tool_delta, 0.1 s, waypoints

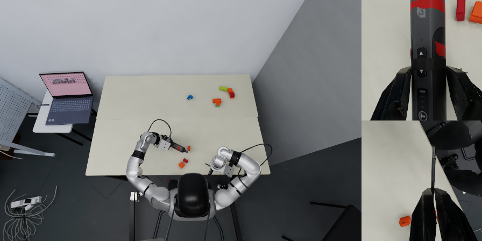R 169 969 128, 4 100 -2, -46 0 -89, 3. L -84 978 273, 64 77 2, -43 38 -82, 34. Camera 1114, -2 92 40, 100 2 0

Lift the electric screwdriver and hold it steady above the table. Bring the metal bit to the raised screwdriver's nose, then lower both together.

R500500500499500501497 L500500500500500500467
